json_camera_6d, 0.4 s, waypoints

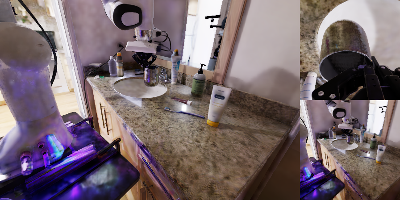R -29 -175 736, 0 69 72, -98 -14 13, 6. Camera 325, 2 -89 -45
{"arm": {"position": [-0.029, -0.175, 0.736], "rotation": [-0.197, 0.707, -0.680, -0.980, -0.145, 0.133], "gripper": 0.006}}

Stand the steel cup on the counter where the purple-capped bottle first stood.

{"arm": {"position": [-0.030, -0.095, 0.558], "rotation": [-0.103, 0.723, -0.683, -0.993, -0.112, 0.031], "gripper": 0.000}}
